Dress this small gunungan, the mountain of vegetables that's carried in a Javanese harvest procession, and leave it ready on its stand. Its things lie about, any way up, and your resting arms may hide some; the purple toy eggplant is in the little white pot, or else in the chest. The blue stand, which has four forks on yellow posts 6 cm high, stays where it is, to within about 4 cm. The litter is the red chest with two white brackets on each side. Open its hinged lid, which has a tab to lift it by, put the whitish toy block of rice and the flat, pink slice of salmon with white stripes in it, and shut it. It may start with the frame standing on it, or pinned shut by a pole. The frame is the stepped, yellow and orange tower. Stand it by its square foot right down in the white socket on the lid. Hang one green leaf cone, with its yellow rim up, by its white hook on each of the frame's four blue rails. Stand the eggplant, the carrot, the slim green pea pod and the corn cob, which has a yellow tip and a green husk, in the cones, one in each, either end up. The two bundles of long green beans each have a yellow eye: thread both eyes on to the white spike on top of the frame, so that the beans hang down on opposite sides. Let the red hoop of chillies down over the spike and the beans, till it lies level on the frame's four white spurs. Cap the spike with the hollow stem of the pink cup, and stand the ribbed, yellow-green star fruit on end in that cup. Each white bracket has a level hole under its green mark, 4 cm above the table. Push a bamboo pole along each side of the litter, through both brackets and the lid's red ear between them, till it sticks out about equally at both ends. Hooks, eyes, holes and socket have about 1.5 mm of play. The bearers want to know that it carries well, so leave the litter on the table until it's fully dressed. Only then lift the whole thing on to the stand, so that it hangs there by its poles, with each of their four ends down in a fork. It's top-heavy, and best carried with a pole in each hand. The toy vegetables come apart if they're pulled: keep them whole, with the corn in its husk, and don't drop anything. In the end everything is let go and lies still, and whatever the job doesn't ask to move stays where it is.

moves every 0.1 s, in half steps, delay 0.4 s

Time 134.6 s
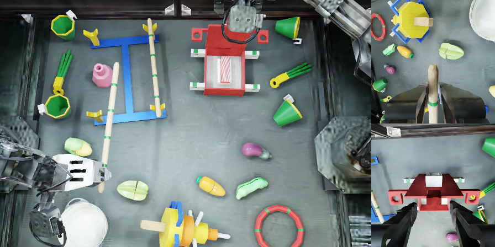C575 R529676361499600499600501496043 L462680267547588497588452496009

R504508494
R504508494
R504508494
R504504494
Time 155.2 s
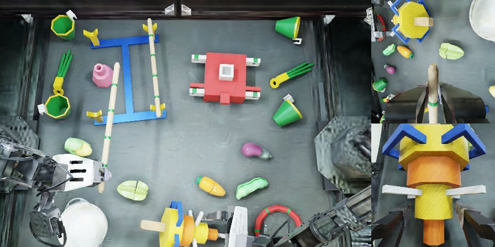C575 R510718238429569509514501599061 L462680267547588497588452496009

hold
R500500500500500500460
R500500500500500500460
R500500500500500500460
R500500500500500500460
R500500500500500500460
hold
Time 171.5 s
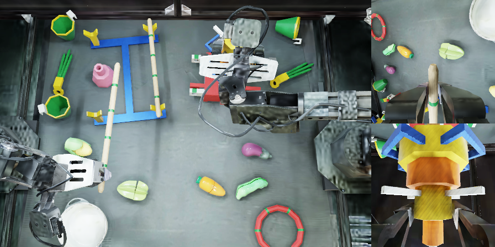C575 R529671342507550586400500508048 L462680267547588497588452496009

R501514502
R501512502
R503516503
R505518502
R507518501
R507516501
R505518502
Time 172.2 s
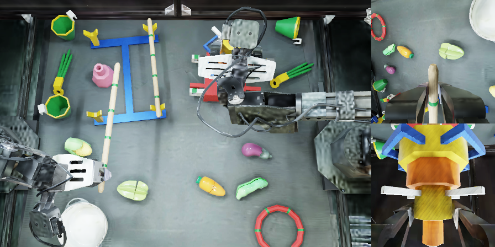C575 R528672342506550586400500507048 L462680267547588497588452496009

R505514502
R504510500
R504508500
R504508500
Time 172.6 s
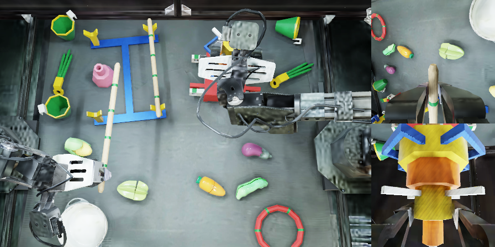C575 R529674342507550586400500508048 L462680267547588497588452496009

R504508500
R504506500
R504506500
R504506498
R502506499
R502506499
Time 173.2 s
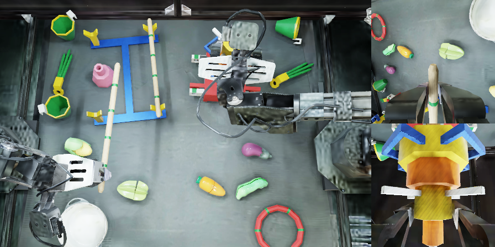C575 R529674342507550586400500508048 L462680267547588497588452496009

R502504499
R502504499
R502504499
R502504499
R502504499
R502504499
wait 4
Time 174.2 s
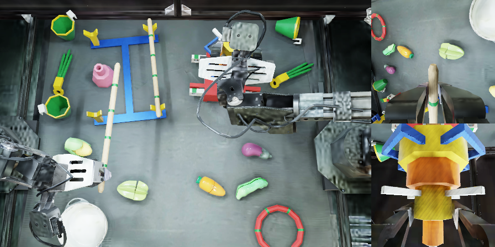C575 R529675342507550586400500508048 L462680267547588497588452496009

R502506499
R503510501
R500512500
R500512500
R500512500
R500512500
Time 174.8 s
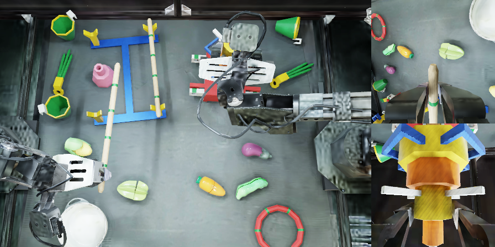C575 R529676342507550586400500508048 L462680267547588497588452496009

R500510500
R502504499
hold
R502504499
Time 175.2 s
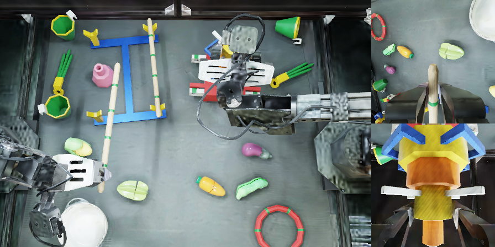C575 R529678342507550586400500508048 L462680267547588497588452496009

hold
hold
hold
R503504501
R503504501
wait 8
R500502500500500500514
R500500500502500499510
R500502500500500500508
R500494500
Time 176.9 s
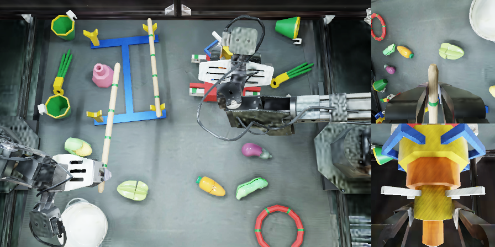C575 R529678342507550587400500508048 L462680267547588497588452496009

R498494501
R498492501
R498492501
R498492501
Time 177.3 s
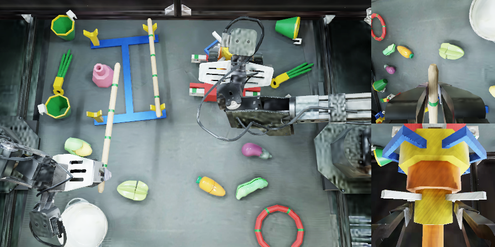C575 R529679342507550586400501508058 L462680267547588497588452496009

R499490498
R498488494
R496480480
R492472466
R489464455
R487458449
R488458457502498506500
R489460465501500508500
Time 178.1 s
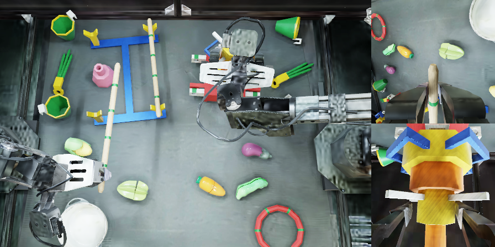C575 R530679340509550586400502509058 L462680267547588497588452496009

R492454475499506513500 L511504500500498504492
R493450479498510520500 L523506497499496509492
R496438485496516530500 L548512495500494515492
R496432486493518535500 L565520494503494523492
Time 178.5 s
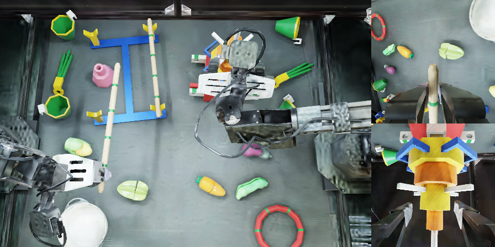C575 R529675333509550586400501509058 L462680267547588497588452496009

R498446490494514527500 L552514495503496516492
R501452493495514524500 L551520493502498514492
R502454495493514525500 L558528488503500516492
R506448498492518527500 L564540488503500523492
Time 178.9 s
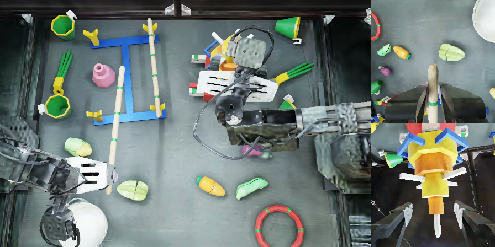C575 R529668331510553584402489519058 L468683266539592500592461498009

R506448499492518527500 L567542489502500521492
R510450502492518527500 L564544488503502516492
R510452502491518525500 L564542488502504514492
R507464501493512518500 L544524492501502508492
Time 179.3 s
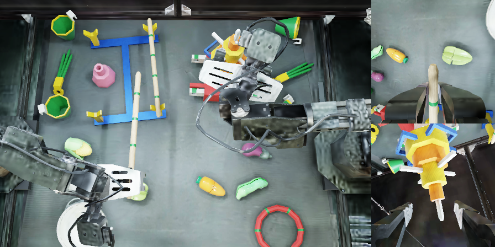C575 R529662330510558581407478528058 L477690264527596502596473497009

R507466501493512518500 L544522492499502509492
R510466502492516521500 L556526489498502510492
R513462505491520524500 L565536485498502512492
R509470505494514518500 L544518492499500507492
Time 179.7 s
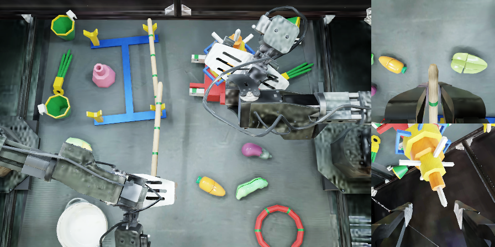C575 R531657330511563577413469538058 L486698262517598503598483496009

R514472507491514519500 L542520491496502506492
R519472509486520523500 L549530488497502508492
R518472512487518521500 L542526491497502508492
R520476517485522522500 L530520494
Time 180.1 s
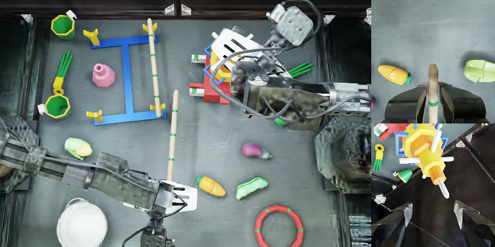C575 R533654331512569572421463549058 L495707259509600504600492495009

R523480518482526523500 L522518495497502503492
R531484526480530524500 L516510497
R534490529478532525500 L511500500
R536498528478532525500 L509490501
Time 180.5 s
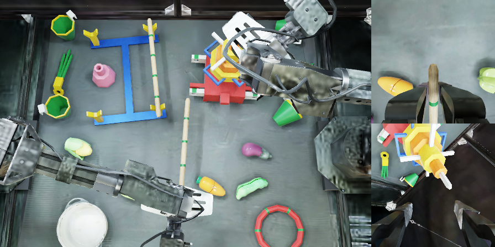C575 R536652333513576564431460561058 L501714257503600502600498494009

R537502530478532525500 L509486501
R538508532478532525500 L507482501
R537516530477532523500 L507482501
R540522528476532521500 L507482501
